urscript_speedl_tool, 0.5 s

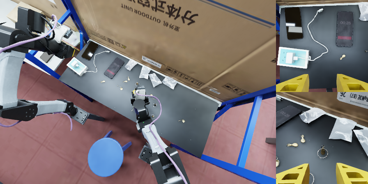R 10 731 220, -9 41 91, 100 1 9, 25. L -330 525 366, 25 87 43, 86 0 -50, 26. Camera 847, 1 96 28, 100 -1 0

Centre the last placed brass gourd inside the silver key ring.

speedl(in_tool([0.044, 0.129, -0.132, -0.23, -0.28, 0.14]), a=5) # right
rq_move(184) # right
speedl(in_tool([0.000, 0.000, 0.000, 0.00, 0.00, 0.00]), a=5) # left
rq_move(184) # left
